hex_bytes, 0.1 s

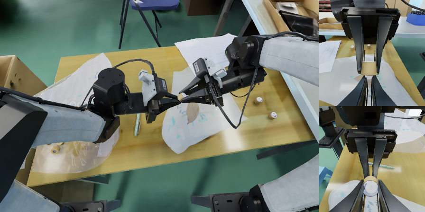R 81 409 237, -90 41 -16, -17 -1 98, 20. L 58 426 234, 97 14 17, 17 -2 -98, 9. Camera 551, 2 89 45, 100 -3 0

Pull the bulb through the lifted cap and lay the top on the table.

8097FF7ED800800800FFF8008008008077FC7F7FFF
